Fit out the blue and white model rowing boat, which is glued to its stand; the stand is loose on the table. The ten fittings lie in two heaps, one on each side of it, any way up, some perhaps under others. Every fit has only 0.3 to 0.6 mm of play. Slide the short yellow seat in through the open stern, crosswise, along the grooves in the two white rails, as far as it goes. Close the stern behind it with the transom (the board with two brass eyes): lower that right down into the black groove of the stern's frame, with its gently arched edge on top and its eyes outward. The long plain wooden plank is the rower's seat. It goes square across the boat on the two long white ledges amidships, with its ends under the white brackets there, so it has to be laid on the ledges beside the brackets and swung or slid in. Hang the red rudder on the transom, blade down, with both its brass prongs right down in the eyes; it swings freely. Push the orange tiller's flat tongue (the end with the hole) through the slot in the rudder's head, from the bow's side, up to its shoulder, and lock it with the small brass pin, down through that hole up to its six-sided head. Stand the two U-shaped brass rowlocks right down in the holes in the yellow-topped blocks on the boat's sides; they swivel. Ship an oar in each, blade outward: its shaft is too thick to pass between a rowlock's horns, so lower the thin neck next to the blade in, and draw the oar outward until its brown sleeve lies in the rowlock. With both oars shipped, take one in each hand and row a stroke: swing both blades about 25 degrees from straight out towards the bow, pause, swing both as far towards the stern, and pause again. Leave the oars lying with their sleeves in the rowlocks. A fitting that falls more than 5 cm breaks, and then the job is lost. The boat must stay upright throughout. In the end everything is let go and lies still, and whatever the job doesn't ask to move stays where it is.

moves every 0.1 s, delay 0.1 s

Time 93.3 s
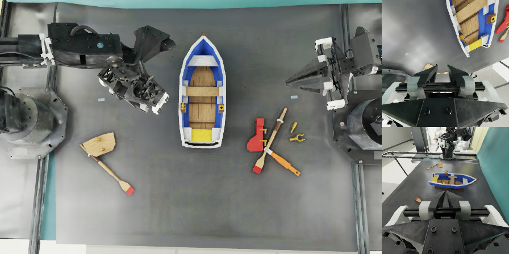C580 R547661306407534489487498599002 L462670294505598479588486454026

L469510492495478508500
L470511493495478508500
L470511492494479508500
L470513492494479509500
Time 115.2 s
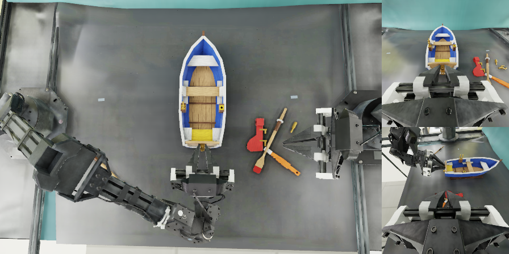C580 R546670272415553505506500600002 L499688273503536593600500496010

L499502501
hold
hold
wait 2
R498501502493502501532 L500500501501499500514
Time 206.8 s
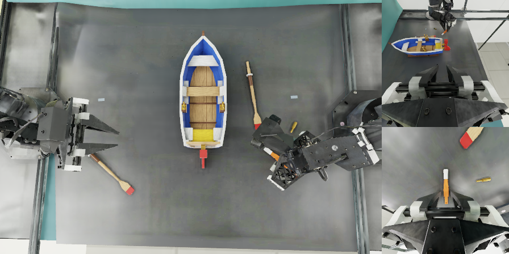C580 R555703263500600499562501579028 L451662274584554495495499400022

R500500500
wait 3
R500500500500500500472
R500500500500500500472
R499500500500500500485
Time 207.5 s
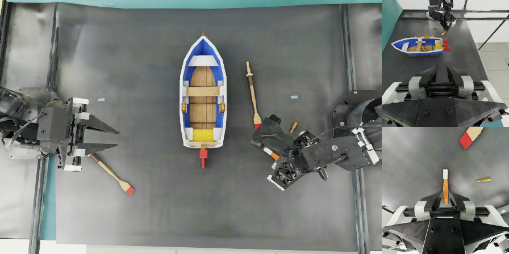C580 R555703263500600499561501579014 L451662274584554495495499400022

R500500500500500500487
R499500500500500500487
R500500500500500500487
R499497500
R500495500
R499489499
R498484499
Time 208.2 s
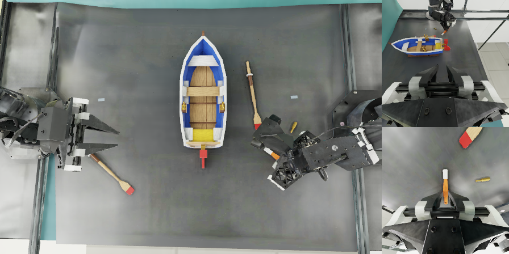C580 R556703264501600499561500579014 L451662274584554495495499400022

R496478498
R496475498
R495481498
R495488498
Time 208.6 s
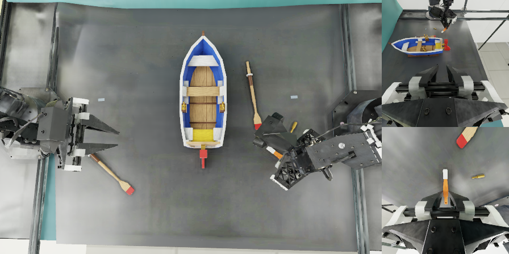C580 R556697264502600499561499579014 L451662274584554495495499400022

R495493498
R496494498
R495494498
R495495498
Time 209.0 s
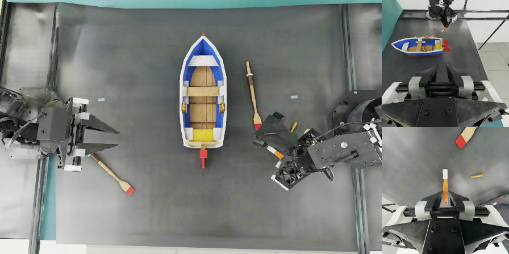C580 R556696264502600499561499579014 L451662274584554495495499400022

R496496499
R498498500
hold
hold
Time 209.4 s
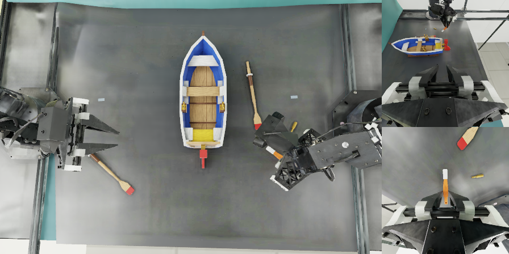C580 R555695263500600499561501579014 L451662274584554495495499400022

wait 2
R495486502500503501490
R490473504499506502490
R478466509498513503490
R469468515498519503490
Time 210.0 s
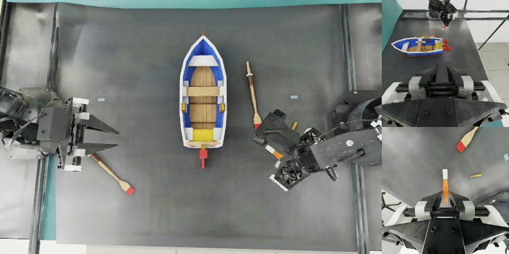C580 R553689263499600499564502577014 L451662274584554495495499400022

R462471519498522503490
R460473519498522504490
R461478519498520503490
R462482518499519501490
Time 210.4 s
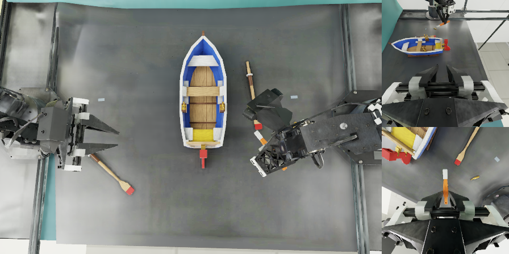C580 R540679269493600497581507558014 L451662274584554495495499400022

R469487515499515500490
R469491515499514499490
R466493516499516499490
R469495516499515499490
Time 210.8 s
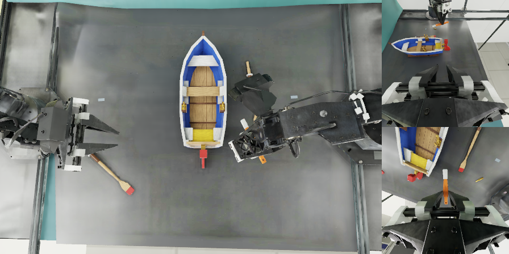C580 R529674274492600498591508541014 L451662274584554495495499400022

R468499517500514498490
R465502518500515497490
R467503517500514497490
R467506517499514497490
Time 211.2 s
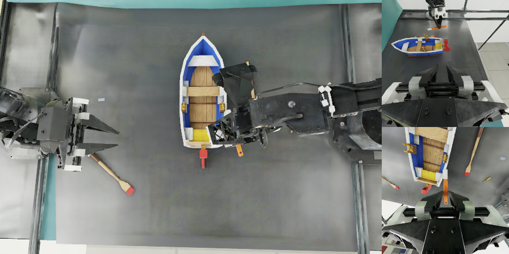C580 R518674278494600499597506524014 L451662274584554495495499400022

R468507516499513497490
R471508515500512498490
R476506513500510498490
R485503508500506499490
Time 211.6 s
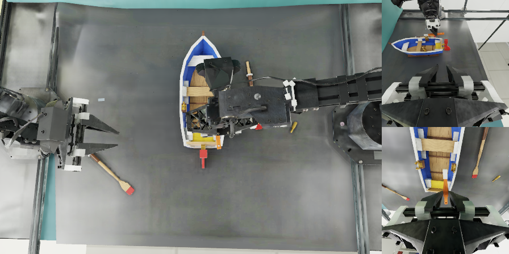C580 R507676283497600499600503509014 L451662274584554495495499400022

R489505506500504500490
R491507504500503500490
R492508503500503500490
R492506503500504500490
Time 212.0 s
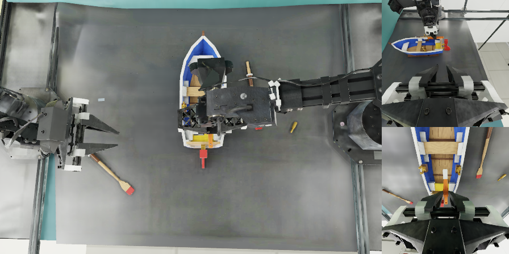C580 R504679284498600499600502504014 L451662274584554495495499400022

R492505503500503501490
R493504503500502501490
R493504503500502501490
R493505503500503500490
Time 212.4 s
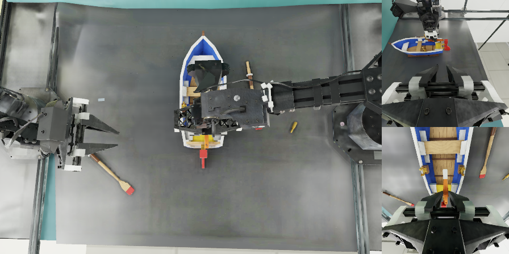C580 R502682284499600499600501502014 L451662274584554495495499400022

R495502503
R497500503
R498498503
R499498503
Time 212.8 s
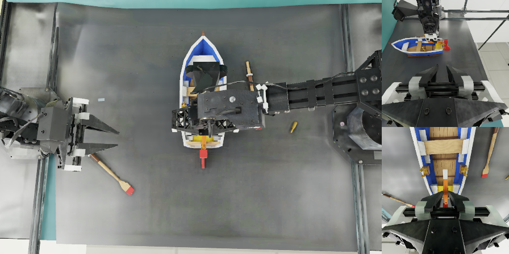C580 R500683284499600499600501500014 L451662274584554495495499400022

R499498504
R499498504
R499498503
R499498502
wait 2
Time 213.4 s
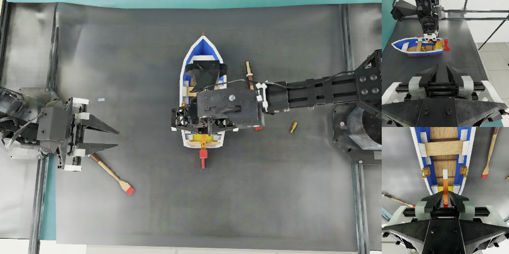C580 R500683284499600499600501499014 L451662274584554495495499400022

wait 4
R500498498
R499497495
R499497496
R500498496
R500499496
R500500496
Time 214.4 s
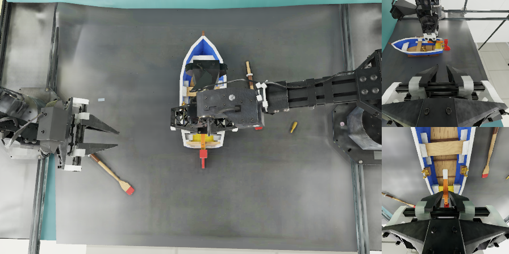C580 R500682284498600499600502498014 L451662274584554495495499400022

R501500497
R501499496
R500500497
R500500497
R501499498
hold
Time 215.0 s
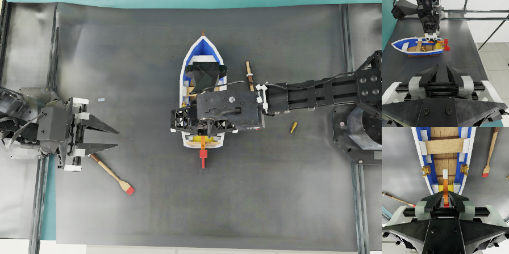C580 R500682283498600499600502499014 L451662274584554495495499400022

hold
R500499499
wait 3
R500499499
hold
R500500498
hold
hold
R500500499
hold
R500500498
R500500497
R500500496
R500500495
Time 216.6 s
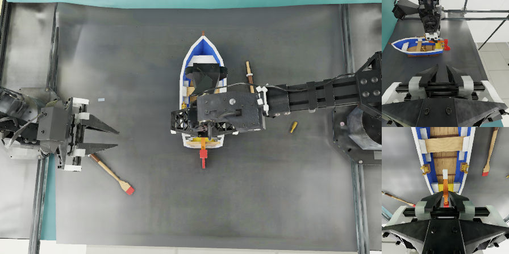C580 R500682282498600499600502499014 L451662274584554495495499400022

R500500492
R499500489
R500500487
R499500485
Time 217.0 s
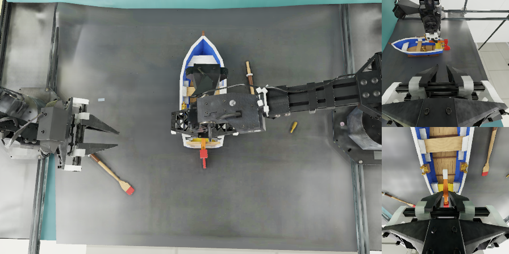C580 R500682282499600500600501498014 L451662274584554495495499400022

R499501488
R499501492
R499501493
R499501494
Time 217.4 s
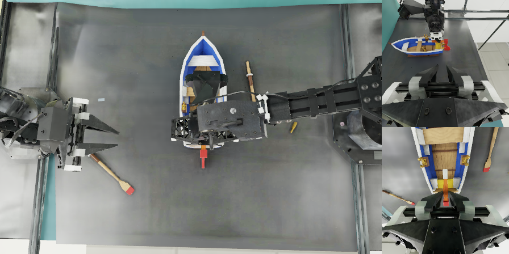C580 R500682278498600500600502499014 L451662274584554495495499400022

R499501493
R499502493
R499502494
R499502494
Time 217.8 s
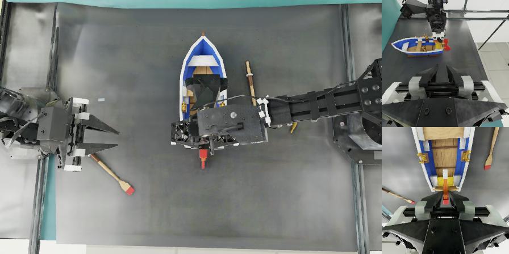C580 R500682276498600500600502499014 L451662274584554495495499400022

R499503495
R499503496
R499503498
R499504499
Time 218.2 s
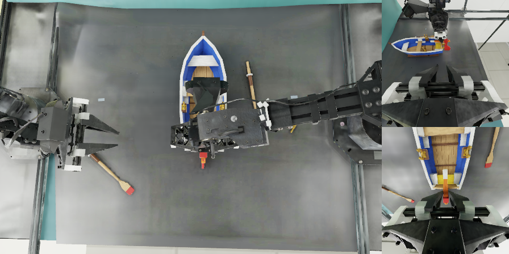C580 R500681274498600500600502499014 L451662274584554495495499400022

R500504500
R500504500
R499504500
R500504500
R500503500
R500502500
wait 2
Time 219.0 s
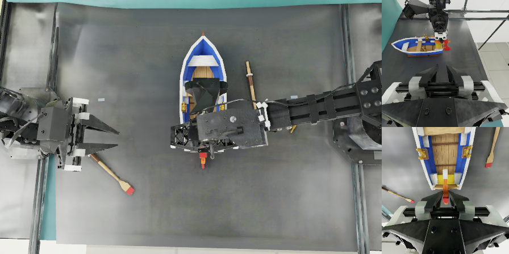C580 R500682274498600500600502499014 L451662274584554495495499400022

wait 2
R500501500500500500514
R500501501500500500513
R500500500500500500510
hold
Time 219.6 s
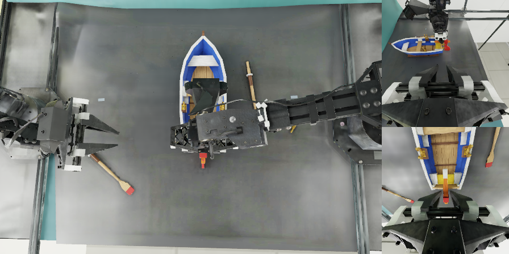C580 R500682274498600499600502499025 L451662274584554495495499400022

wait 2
R500497500
R500494501
R500487501
R501482501
R510479503499500500500
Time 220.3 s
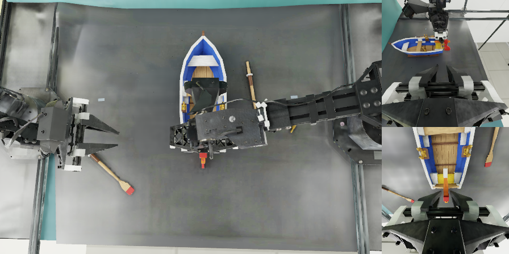C580 R500681274499600499600501499025 L451662274584554495495499400022

R518476506498501500500
R530483510497503499500
R539495514496504497500
R541502515496504497500
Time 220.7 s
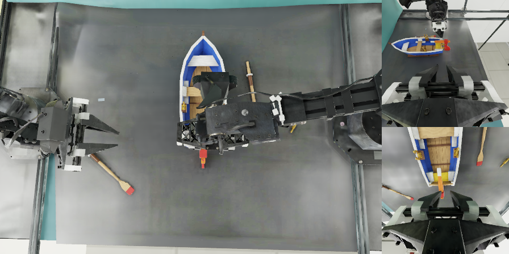C580 R506675275500600497600500497025 L451662274584554495495499400022

R542505515496504497500
R542506514496505497500
R541507513496505497500
R541508514496506498500
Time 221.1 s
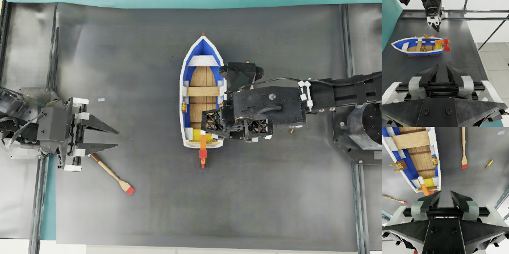C580 R519677279503600492600496492025 L451662274584554495495499400022

R543509514496507498500
R541509513496507499500
R542510513496508499500
R543512513496508499500
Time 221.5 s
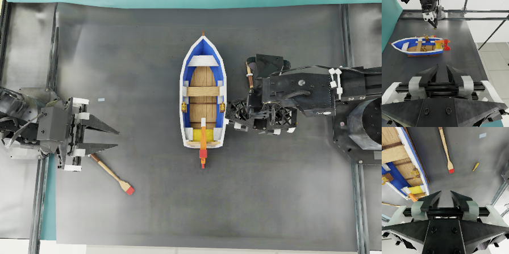C580 R532678283503599487599495484025 L451662274584554495495499400022

R541512512496509499500
R542514512497510499500
R543514512497511500500
R542514511497511500500
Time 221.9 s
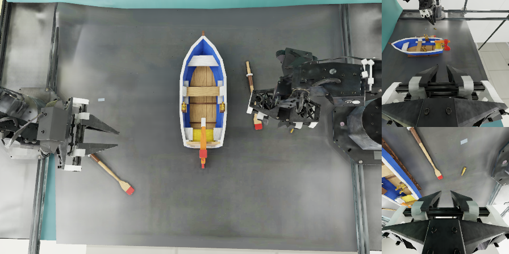C580 R545681287499599484596496474025 L451662274584554495495499400022

R539515510497512501500
R535515509497512502500
R531515507497510501500
R526514506498508501500
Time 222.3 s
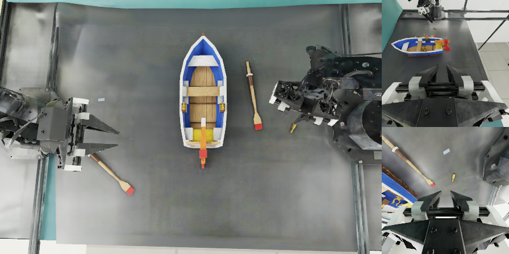C580 R557684290492598481592500461025 L451662274584554495495499400022

R518511503498505499500
R514513501499504498500
R512515499499503498500
R512516499499503498500
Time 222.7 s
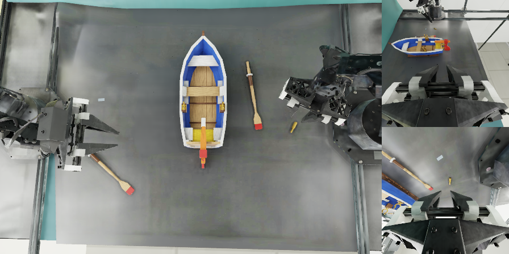C580 R561686292489598481589502455025 L451662274584554495495499400022

R511515500498503498500
R510515500498503498500
R510515500499503498500
R511515499499503498500
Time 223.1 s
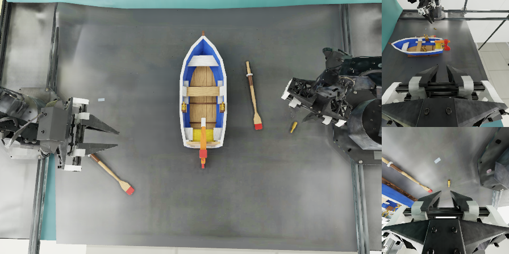C580 R562689292487597482588503453025 L451662274584554495495499400022

R510513499499502497500
R509510498498501497500
R508508498498501497500
R508508498498501497500
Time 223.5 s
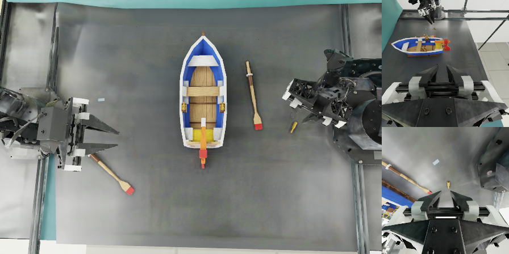C580 R563690292486597482587504451025 L451662274584554495495499400022

R507507499499500497500
R507507499499500497500
R506506499
R504504499
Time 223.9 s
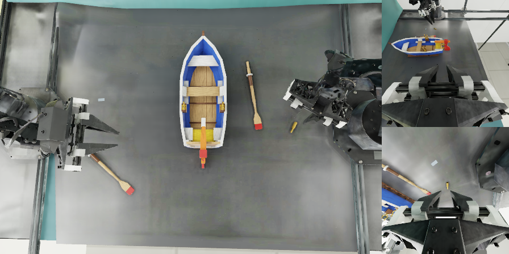C580 R564691292487597481587502451025 L451662274584554495495499400022

R502502499
hold
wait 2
R500503500
R500506500501499499500
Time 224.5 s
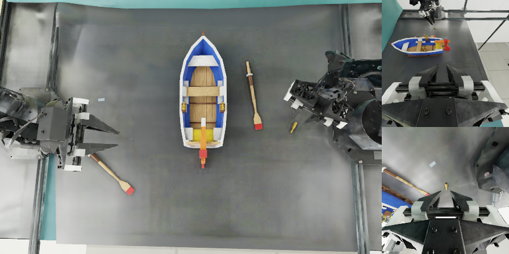C580 R565692292488597481587501451025 L451662274584554495495499400022

R500507499
R500507499501498499500
R500508498
R500508498501498500500
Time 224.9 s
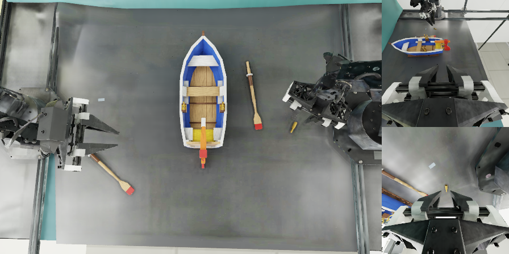C580 R565695292489598481587500451025 L451662274584554495495499400022

R500508498
R499507498
R500507498
R500508498
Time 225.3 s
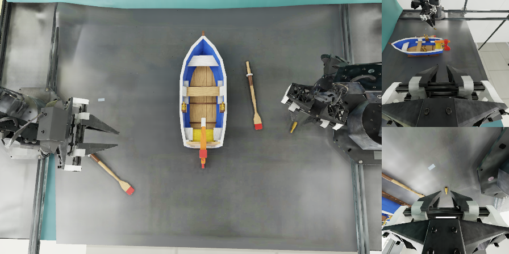C580 R565697292489598482588501452025 L451662274584554495495499400022

R499508498
R499507498
R499506497
R500505497
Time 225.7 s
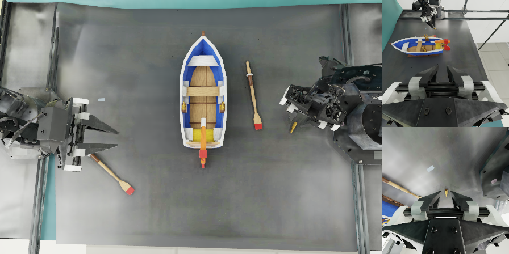C580 R565700292489598482588501452025 L451662274584554495495499400022

R500504497
R499504498
R500503498
R500503498
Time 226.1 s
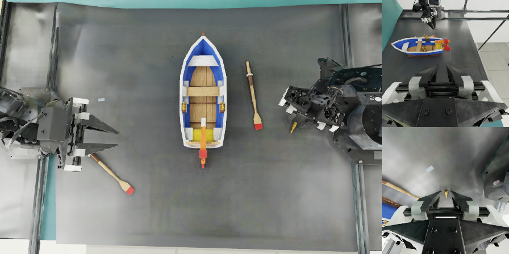C580 R565702291489598482588501452025 L451662274584554495495499400022

R500503498
R499503498
R500502498
R500502498
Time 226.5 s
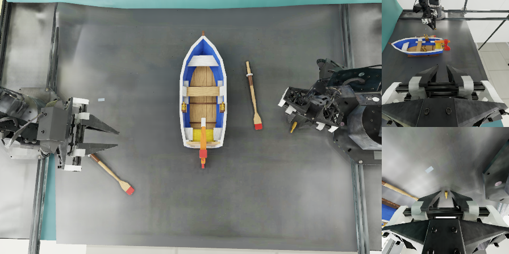C580 R565703291489598482588501452025 L451662274584554495495499400022

R500500500
hold
hold
hold
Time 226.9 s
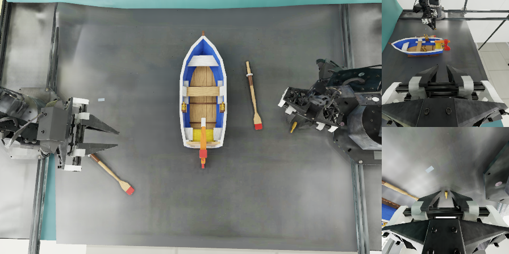C580 R564703291489598482588501453025 L451662274584554495495499400022

R500500500500500500474
R500500500500501500474
R500500500500500500487
R499500500500501500493
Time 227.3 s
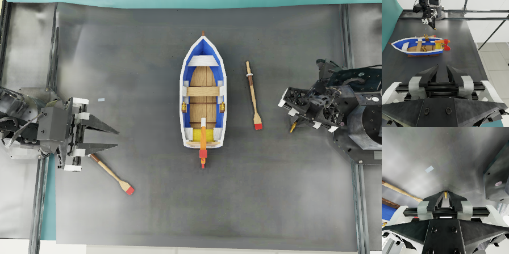C580 R564703291489598482588501453007 L451662274584554495495499400022

R500500500500501500493
R500500500500500500493
R500498500
R500495500
R500490500
R499485500
R496479501
